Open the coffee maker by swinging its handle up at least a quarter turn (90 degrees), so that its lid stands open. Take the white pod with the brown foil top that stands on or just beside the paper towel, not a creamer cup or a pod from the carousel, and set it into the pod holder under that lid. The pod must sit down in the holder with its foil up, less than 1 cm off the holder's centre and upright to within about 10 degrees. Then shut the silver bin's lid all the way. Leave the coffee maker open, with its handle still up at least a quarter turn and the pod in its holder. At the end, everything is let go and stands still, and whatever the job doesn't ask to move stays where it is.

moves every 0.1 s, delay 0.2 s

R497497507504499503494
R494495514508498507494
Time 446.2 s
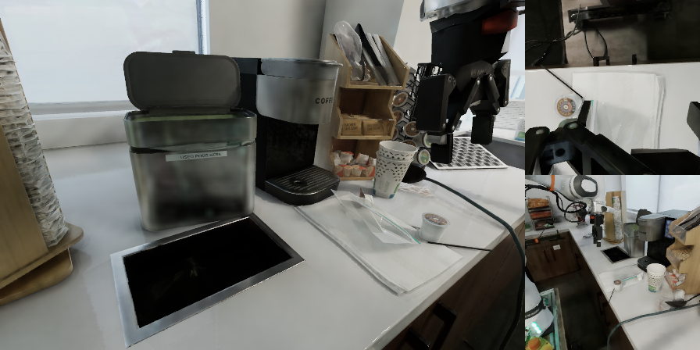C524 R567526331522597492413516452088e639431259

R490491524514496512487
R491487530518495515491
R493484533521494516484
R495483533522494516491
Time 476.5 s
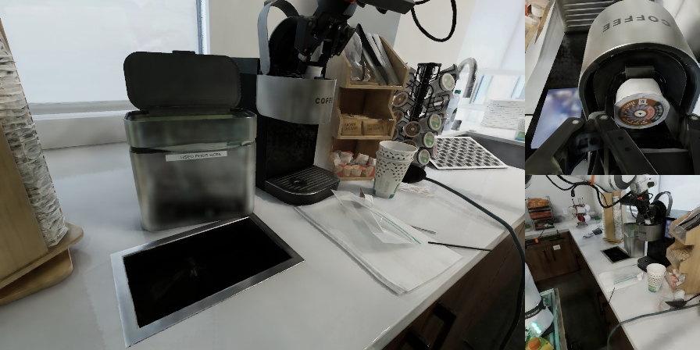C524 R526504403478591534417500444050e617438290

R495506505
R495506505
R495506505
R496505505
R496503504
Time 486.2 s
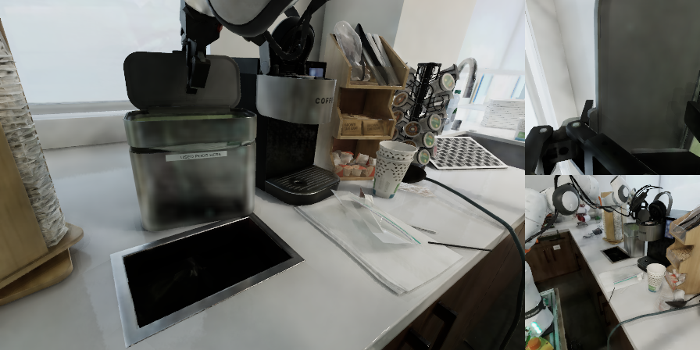C524 R460511400462573557527567431085e585464302

R519484461499500499475
R522487457498501498483
R522494461502501500477
R522502466505502501487
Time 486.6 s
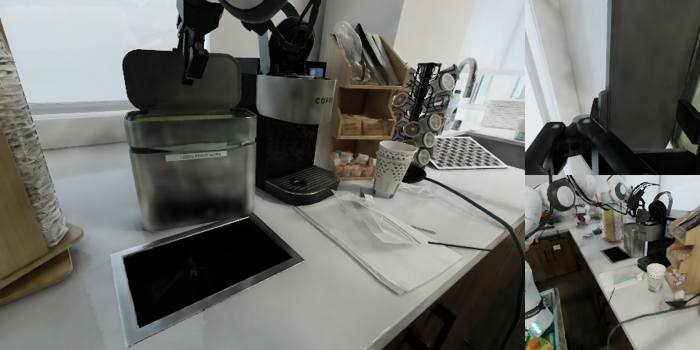C524 R460505394461572557528568433067e588459299

R524510465508502503500
R528515462509502504500
R529519462509502505500
R530521463509502505500
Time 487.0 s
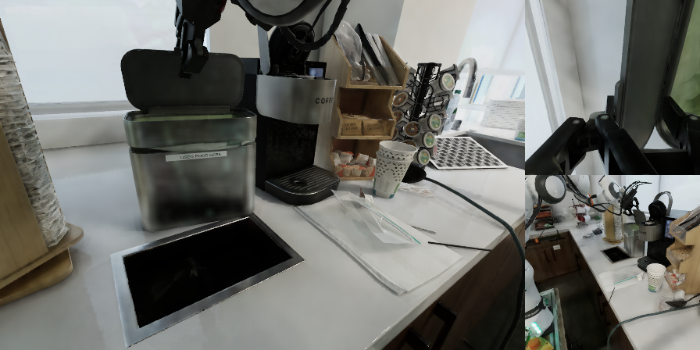C524 R462504385459567562527574438049e592452293

R529521469509503505500
R526520476508503505500
R523514480504503504500
R520508483501502503500
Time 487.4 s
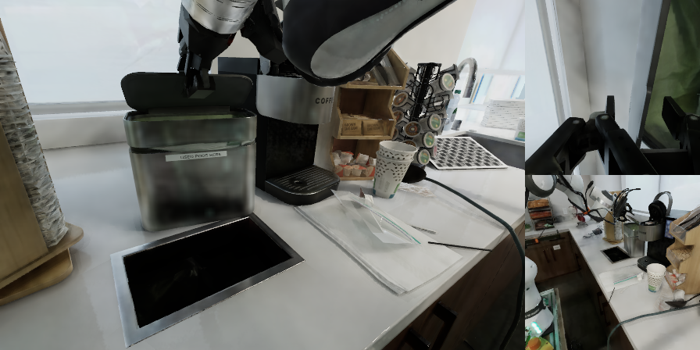C524 R466510376456558569525581447049e596447286

R520498481500502503500
R521491477500502502500
R523477473500503502520
R524465472500503502520
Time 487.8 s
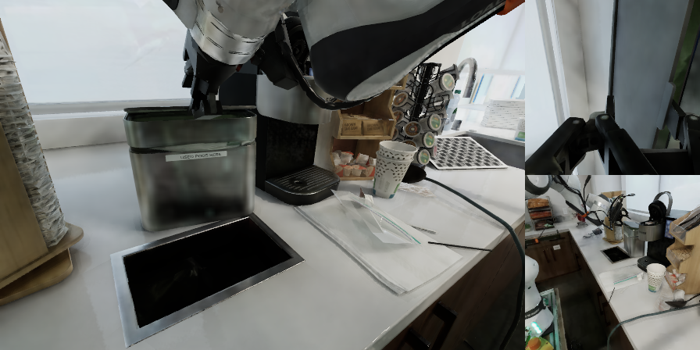C524 R469517370455555571523583450049e597445283

R524450477500504501536
R524441481500504500527
R521456489500504499518
R519475494499504498509
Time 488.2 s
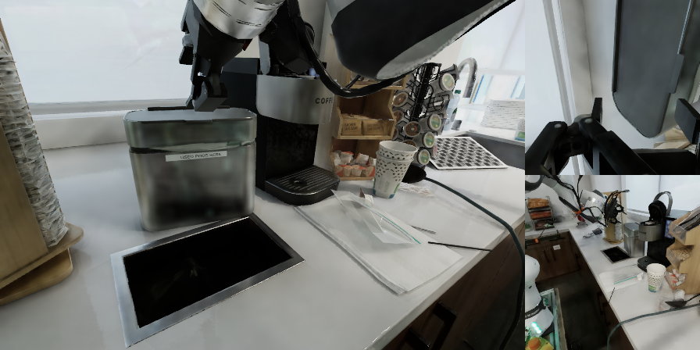C524 R471507361453553570522584451075e604441279

R516493498499504498500
R514502500498504497500
R512503501498504497500
R511501501499504498500
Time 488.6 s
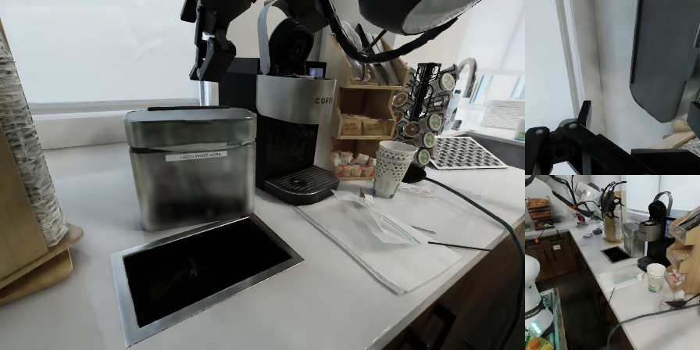C524 R473498359452552571521585451088e610438278

R509498500499503499500
R507497499
R505497500
R503498501
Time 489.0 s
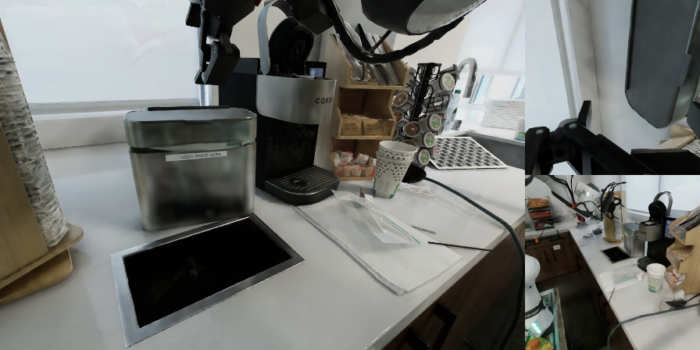C524 R475499359455554571521584450088e610438277

hold
hold
R498501501
R498501500
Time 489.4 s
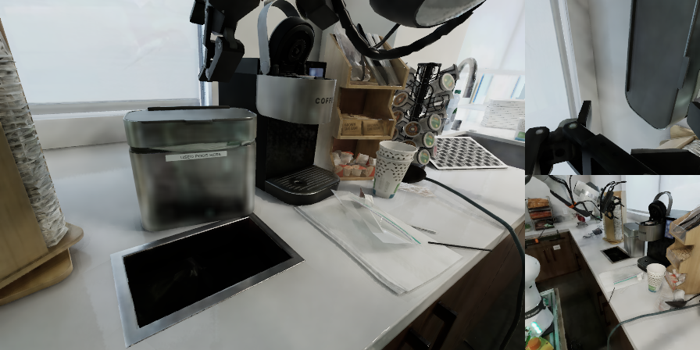C524 R477498359456554572521584449088e611437277

R498501500
R498501500
R498500501
R498500501
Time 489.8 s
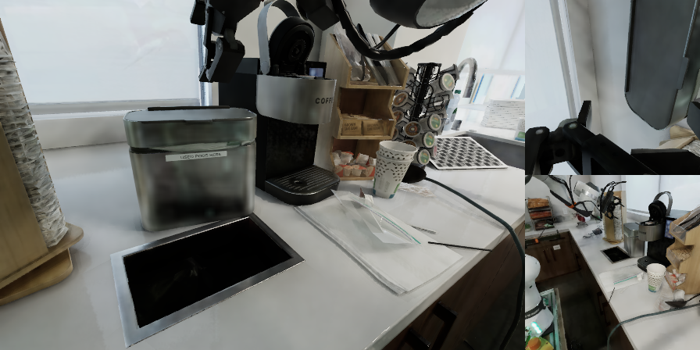C524 R477499359456554572521584449088e611437277

R498500501
R498500501
R498500500
R498500500
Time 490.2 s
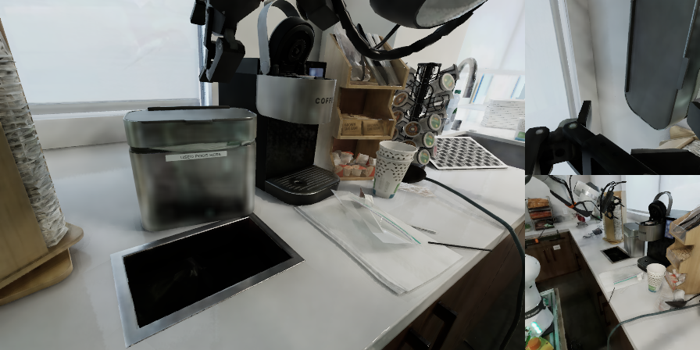C524 R477499359456554572521584449088e611437277

R498500500
R498500500
R498500500
R498500500
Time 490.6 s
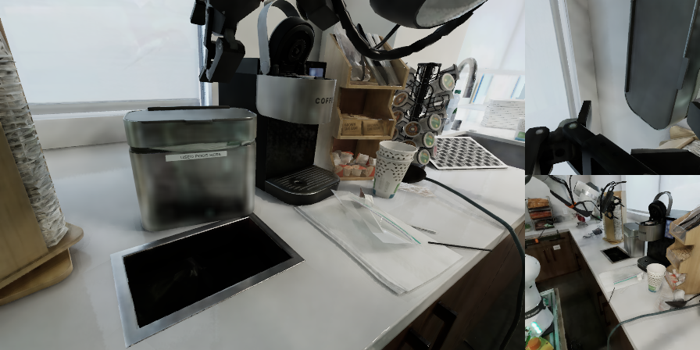C524 R477499359456554572521584449088e611437277

R498500500
R498500501
R498500501
R498500501
done
